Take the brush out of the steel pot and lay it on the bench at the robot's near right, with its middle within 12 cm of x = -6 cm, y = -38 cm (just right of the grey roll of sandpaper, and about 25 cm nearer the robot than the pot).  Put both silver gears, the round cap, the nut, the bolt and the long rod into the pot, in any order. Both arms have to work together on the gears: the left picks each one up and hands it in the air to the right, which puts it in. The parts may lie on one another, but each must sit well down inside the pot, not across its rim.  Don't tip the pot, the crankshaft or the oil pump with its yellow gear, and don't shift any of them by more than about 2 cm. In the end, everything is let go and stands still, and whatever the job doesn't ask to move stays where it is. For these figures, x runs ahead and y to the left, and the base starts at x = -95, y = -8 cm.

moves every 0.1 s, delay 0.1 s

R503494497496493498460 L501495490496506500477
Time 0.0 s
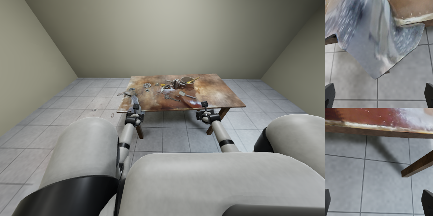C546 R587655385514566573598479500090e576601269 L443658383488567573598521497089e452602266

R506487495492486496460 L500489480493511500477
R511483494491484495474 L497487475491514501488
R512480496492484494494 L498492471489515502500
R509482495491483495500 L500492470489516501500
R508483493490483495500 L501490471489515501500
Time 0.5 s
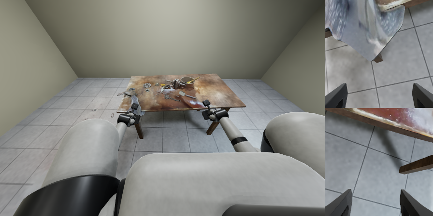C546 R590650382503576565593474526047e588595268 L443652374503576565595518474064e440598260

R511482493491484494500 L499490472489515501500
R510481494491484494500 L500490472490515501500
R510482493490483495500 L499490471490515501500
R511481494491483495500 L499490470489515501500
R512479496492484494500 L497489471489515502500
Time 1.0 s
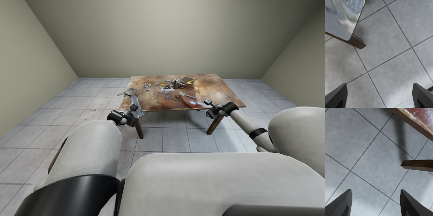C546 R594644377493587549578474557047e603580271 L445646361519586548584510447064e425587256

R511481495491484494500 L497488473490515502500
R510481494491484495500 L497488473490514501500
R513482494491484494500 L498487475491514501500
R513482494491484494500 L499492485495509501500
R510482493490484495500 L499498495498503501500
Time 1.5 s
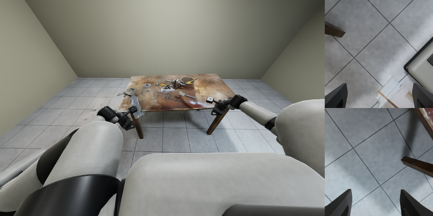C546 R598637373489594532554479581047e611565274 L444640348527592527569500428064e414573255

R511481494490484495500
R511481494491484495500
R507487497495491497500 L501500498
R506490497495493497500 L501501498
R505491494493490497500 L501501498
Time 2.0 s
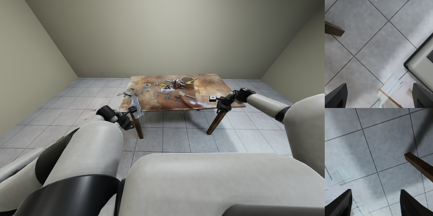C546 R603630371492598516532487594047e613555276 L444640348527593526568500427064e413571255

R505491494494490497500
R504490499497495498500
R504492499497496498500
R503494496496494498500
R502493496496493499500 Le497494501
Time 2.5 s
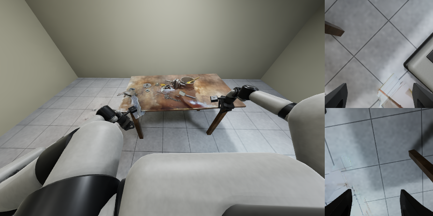C546 R605627368495600507519494598047e613552277 L444640347527593526568500427064e413571255

R504492497496494498500 Le497494501
R506492497496494498500 L497498503
R502494498497496499500 L497497505
R500496499 L497498503
R499498499 L498499502
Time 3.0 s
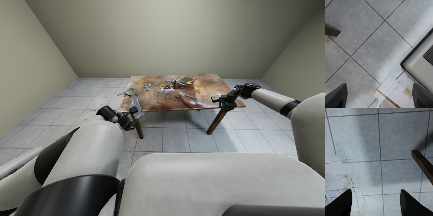C546 R606625367497600501510499600047e613550278 L446640346529593524567498426064e412570256

hold
hold
hold
hold
hold
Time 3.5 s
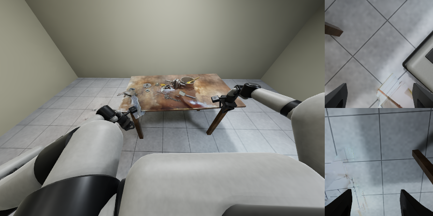C546 R606625367497600501509500600047e612550278 L445640347528593525568500426064e412570256

B505501499
B510501499
B515502499
B518502499
B519503499
B519503499
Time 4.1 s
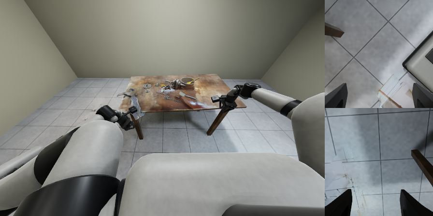C547 R609628365497600500509500600047e615553276 L447643344528593525568500427064e415573252

B519503499
B519503498
B519503498
B519503499
B519502499
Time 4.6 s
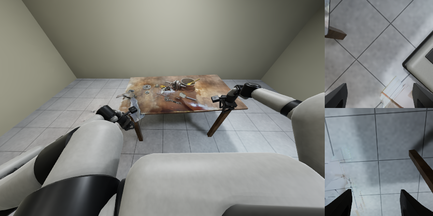C546 R606628367497600500508500600047e613553278 L445643345528593525569499427064e413573253

B519502499
B519502499
B519503499
B519503499
B519503499
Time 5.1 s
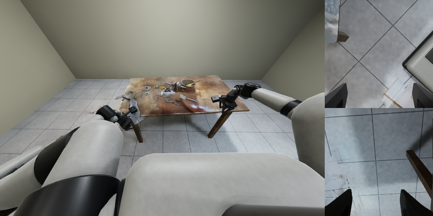C546 R610626367497600500509500600047e616551279 L448641347528593525568499427064e416571256

B519503498
B519503498
B519503499
B518503499
B518503499
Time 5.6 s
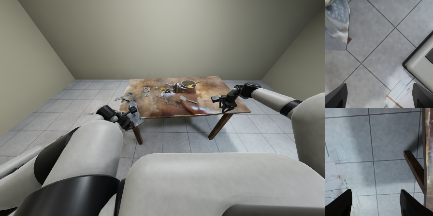C546 R605626365497600500510500600047e611551277 L443641346528593525567499426064e410571255

B518503499
B519503499
B519502499
B519502499
B519502499
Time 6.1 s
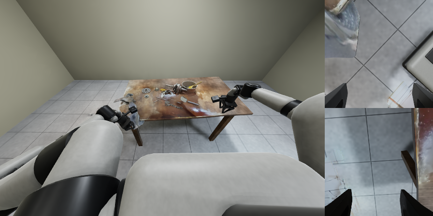C547 R606627365497600500509500600047e613552277 L445642345528593525568499427064e412572254

B519503498
B519503498
B519503499
B519503499
B519503499
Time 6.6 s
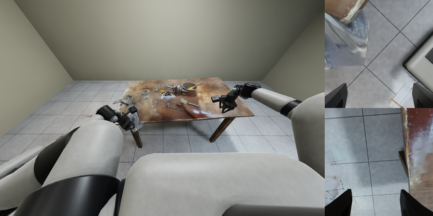C545 R608626369497600500509500600047e615551280 L447641348528593525568499427064e415571256

B519503499
B519503499
B519503499
B519503499
B519503499
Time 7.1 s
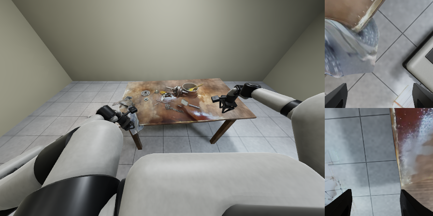C546 R607626367497600500509500600047e614551278 L445641346528593525568499427064e413571254

B519502499
B519502499
B519502499
B519503498
B519503498
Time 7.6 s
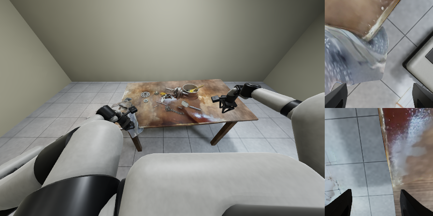C546 R601627366497600500508500600047e608553277 L440642344528593525569499427064e408573252

B519503499
B519503499
B519503499
B519503499
B519503499
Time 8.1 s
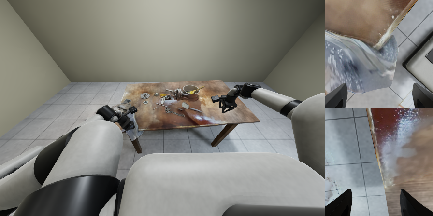C546 R607627367497600500509500600047e614552278 L446642346528593525568499427064e414572254

B519503499
B519503499
B519503499
B519502499
B519502498
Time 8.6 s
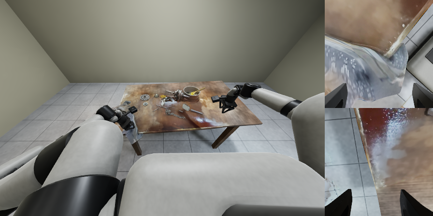C546 R606626364497600500510500600047e612551276 L444641345528593525568499426064e412571253

B519502498
B518503499
B518503499
B518503499
B519503499
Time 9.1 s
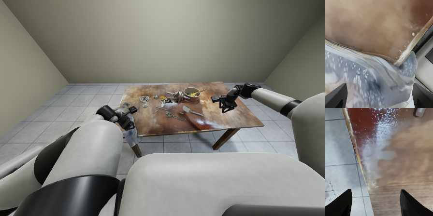C546 R606629366497600500509500600047e613554277 L444644345528593525568499427064e412574253

B519503499
B519503499
B519503499
B519503499
B519503499
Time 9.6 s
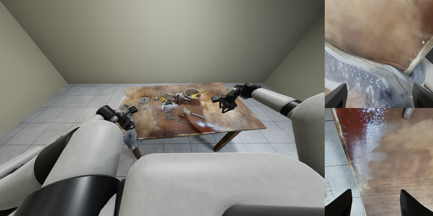C546 R605630368497600500506500600047e614555280 L444645344527593526570499428064e414575251

B519503499
B519503498
B519502498
B519502499
B519502499
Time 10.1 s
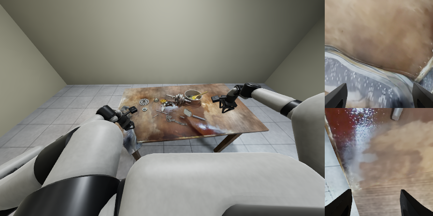C546 R607628366497600500509500600047e613553278 L445643346528593525568499426064e413573255

B519503499
B519503499
B519503499
B519503499
B519503499
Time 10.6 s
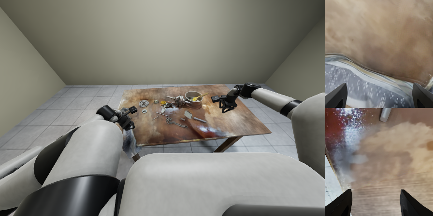C545 R606631367497600500509500600047e613556279 L445646346528593525568499427064e413576255

B519503499
B519503499
B519503499
B519503498
B519503498
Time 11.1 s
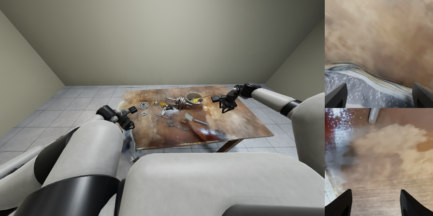C545 R607627366497600500509500600047e613552278 L445642346528593525568499426064e413572255

B519502499
B518502499
B518502499
B519503499
B519503499
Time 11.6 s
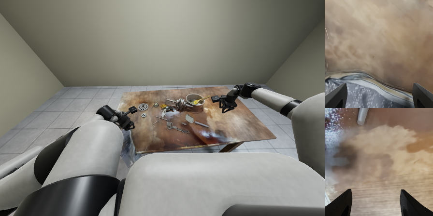C546 R606625369497600500509500600047e613551280 L445640347528593525568499427064e413571256

B519503499
B519503499
B519503499
B519503499
B519503498
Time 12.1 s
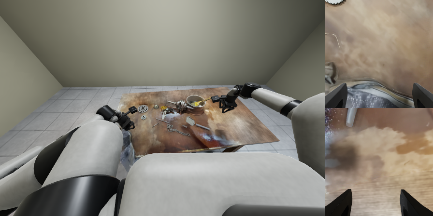C545 R608629369497600500509500600047e614554280 L446644348528593525568499427064e414574256

B519503499
B519503499
B519503499
B519503499
B519503499
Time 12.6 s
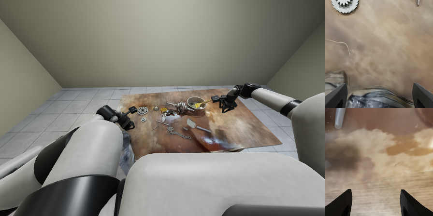C545 R607625366497600500509500600047e614550277 L446640346528593525568499427064e413570254

B519502499
B519502498
B519502498
B519503499
B518503499
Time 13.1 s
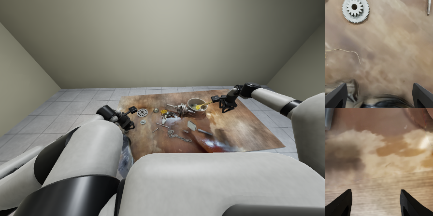C546 R604626368497600500510500600047e610551279 L443641348528593525568499426064e410571257

B518503499
B518503499
B519503499
B519503499
B519503499
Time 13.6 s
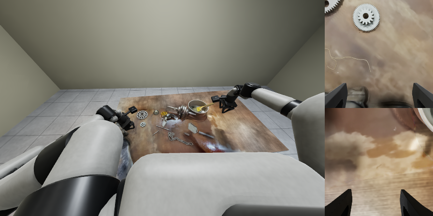C546 R604625367497600500509500600047e611551279 L443640346528593525568499427064e411571255

B519503499
B519503498
B519503499
B519503499
B519502499
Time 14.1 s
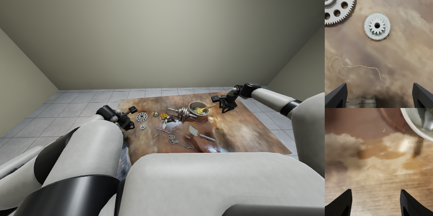C546 R607627367497600500509500600047e613553278 L445642346528593525568499427064e413573255

B519502499
B519502499
B519503499
B519503499
B519503499
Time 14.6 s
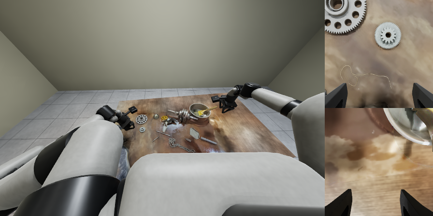C546 R609625367497600500509500600047e616550279 L448640347528593525568499427064e416570255

B519503498
B519503498
B519503499
B519503499
B519503499
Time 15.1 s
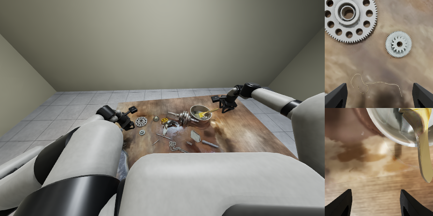C546 R605627365497600500510500600047e611553276 L443642346528593525567499426064e411572254

B518503499
B518503499
B518503499
B519502499
B519502499
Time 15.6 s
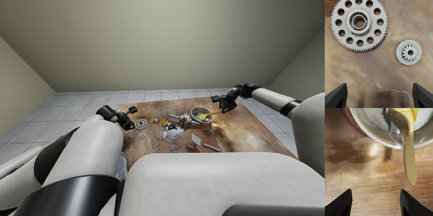C546 R605628365497600500510500599047e611553277 L444643346528593525567499426064e411573255

B519502499
B519503498
B519503498
B519503499
B519503499
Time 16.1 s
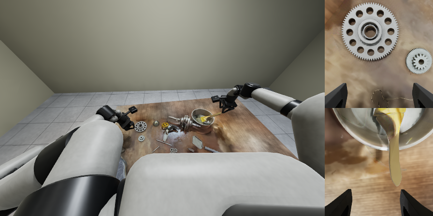C546 R608629366497600500510500600047e614555277 L446644347528593525567499426064e413575256

B519503499
B519503499
B514502499
B509502499
hold
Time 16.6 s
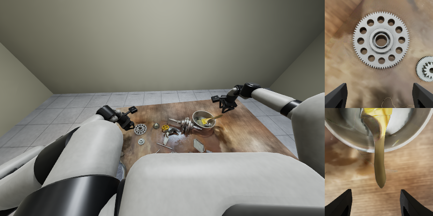C546 R611628367497600500510500599047e617554279 L450643349528593525567499426064e417574257

hold
hold
hold
R499509501500499495495 L506513504
R498518501499497490495 L513526508
R494515501499498493500 L512518508
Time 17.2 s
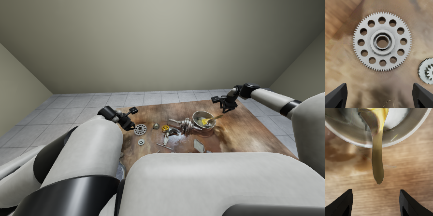C546 R609626363503600500509499600044e613550275 L447643343528593524568499426064e415571253

R492513502500498495500 L512515511503500499500
R498514501500498492500 L510519516504500501500
R498517501500498491500 L516529512
R494522501500497492500 L517528510
R496523502500497492500 L511521514
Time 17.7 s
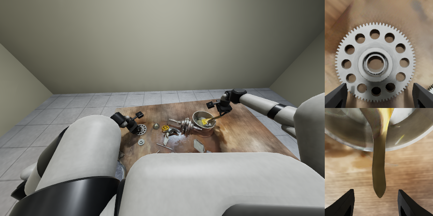C546 R608634363518598499504500600042e610554278 L454657346528593524568498426064e422579257

R498523502500498495500 L506514512
R498522502500499498500 L504511507
R501522501 L502507504
R500522501 L501504503
R498514501501499500460 L501501503501501500460
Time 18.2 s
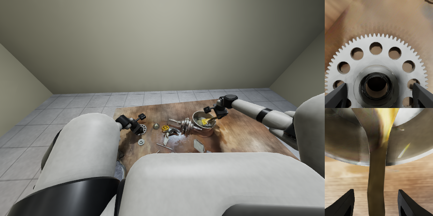C546 R609644363525597499503501600042e606559280 L456664349528593525568499427064e426584260

R497504502501499500460 L500501502500501500460
R498501502501500500474 L501500500500500500469
R498501502501500500485 L501500500500500500478
R497501502501499501485 L501500500500500500478
R497500502501499501485 L500500500500500500478
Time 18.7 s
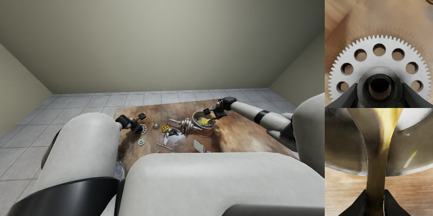C546 R609647363525597499503501600016e606561280 L456664350528592526568500427042e426583260

R500487502501500506490 L501485500500505497490
R503475501501500511490 L501470500500509494490
R510466497501501514490 L504457503501513492490
R515464492501503514490 L506449510502515491490
R510475488501507512490 L514453510502516490490
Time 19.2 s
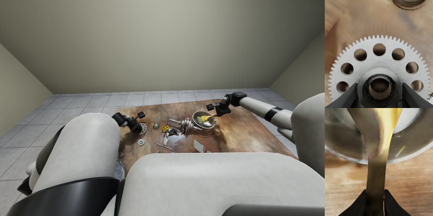C546 R609637363507600501504499600016e610556277 L458655348540590519557492418042e422578259

R506486488502511510490 L518459509502516490490
R503498489500508506490 L513473506501510494490
R502498489500507506490 L512477507501508495490
R502494490501509507490 L514477505501509494490
R505492492502509506490 L514476506501509493490
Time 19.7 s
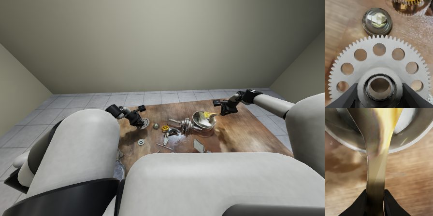C546 R610631359491600503518499598016e616551272 L464642350554584509537486408042e419572262

R505495495501505503490 L508483506501505496490
R503496492501506505490 L504490505501502498490
R501495490502508507490 L502494503
R505494490501508506490 L503494503
R505496493500505503490 L503493503
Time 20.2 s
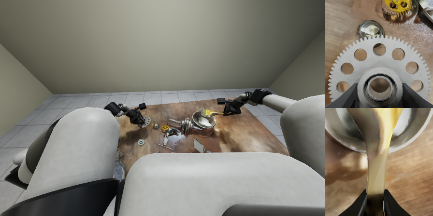C546 R611628356481598508531498595016e619547267 L466639350557582506532485406042e419571264

R503497495501504503490 L503493503
R501496494501505504490 L503494503
R503495493501506504490 L502496502
R503495493501506504490 L501497501
R503495494501506503490 L501498501
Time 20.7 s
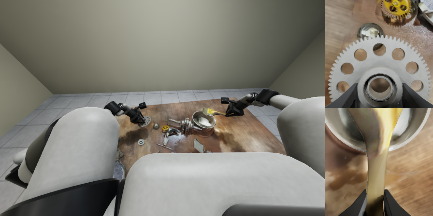C546 R611626353475596511539499592016e620544264 L467637351558581506531485406042e419571264

R503498496500503501490
R502499499
hold
hold
R505504486501500502490 L514496502500503498490
R510509473502500504490 L529494505500506497490
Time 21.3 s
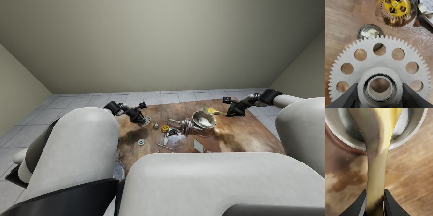C546 R612625352473595513543499590016e621541262 L468637351559581506530485406042e419571264

R511508477 L523496504501504498490
R512510476499501501490 L523497504500504497490
R509510472501500503490 L526498504499505498490
R513511467502500503490 L534496505500507497490
R516513464501501503490 L537494505500507496490
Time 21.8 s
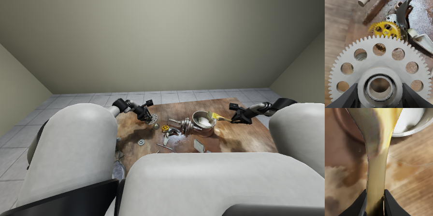C546 R616629340467593516542499591016e623533257 L482634354564577500520483403042e424574270

R515512465501501503490 L534495506500506496490
R517511466501501502490 L533495506500506496490
R516513468501501503490 L535495505500507496490
R515516469502501504490 L536495505500507496490
R513518470502501504490 L536495505500507496490
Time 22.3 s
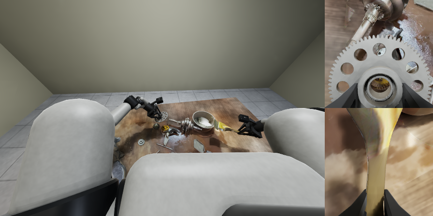C546 R622636323461590519542499591016e622528255 L500631356569572492507482402042e433577278

R511525474 L536495505500507496490
R508530481 L536495505499507496490
R504532485 L536495505499507496490
R499533490 L537494505500507496490
R500532494 L536494504500507497490
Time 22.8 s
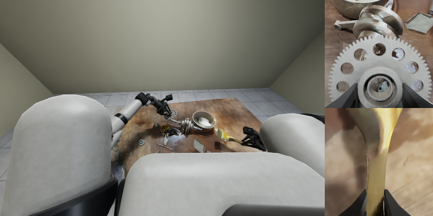C546 R627649312459589519543500590016e623536254 L517628360573566483494481402042e443578286

R499528497 L532495503500506497490
R497521498 L523497502500504498490
R497514498 L518499501500504498490
R498510499 L516500500500504499490
R499508500 L515500500
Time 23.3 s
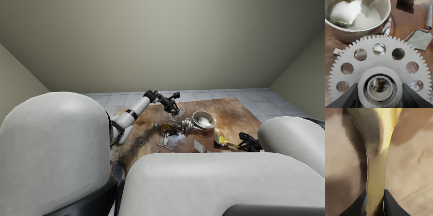C546 R628660311459589520543500590016e623547253 L529625362575562477485482403042e452578292

R499508499 L513498501500502499490e507492508
R498507499 L511500500e506492507
R498506499 L509499501500502499490
R498505499 L509500501
R499504498 L507500500
